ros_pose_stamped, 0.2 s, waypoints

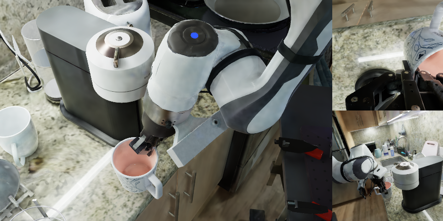R 517 33 113, 23 -7 -97, 60 80 9, 7. Camera 425 450 744, 9 -64 -76, -99 -13 0
pose: {position: {x: 0.5166, y: 0.0334, z: 0.1131}, orientation: {x: 0.317, y: 0.940, z: 0.006, w: 0.122}}
gripper: {position: 0.0070}

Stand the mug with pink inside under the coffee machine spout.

pose: {position: {x: 0.4989, y: -0.0082, z: 0.1141}, orientation: {x: 0.327, y: 0.936, z: 0.011, w: 0.129}}
gripper: {position: 0.0000}
